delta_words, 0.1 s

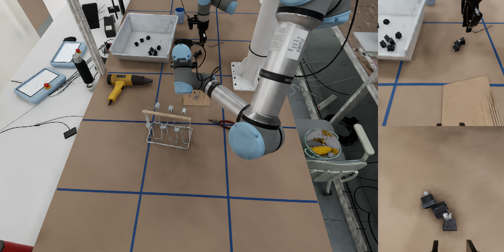R 89 912 1335, 0 100 1, -19 -2 98, 38. L -23 779 924, 2 77 64, 100 0 -4, 24. Camera 1000, 0 82 57, 100 0 0

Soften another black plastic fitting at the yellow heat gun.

R down 8 tipaway 0 close 1 L right 0 tipaway 0 close 1
